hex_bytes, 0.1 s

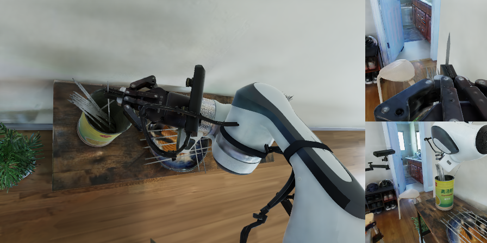R 74 431 174, -96 22 16, 17 3 99, 3. Camera 769, 47 84 27, 87 -49 0

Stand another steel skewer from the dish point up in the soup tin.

79C801809800800800FF8
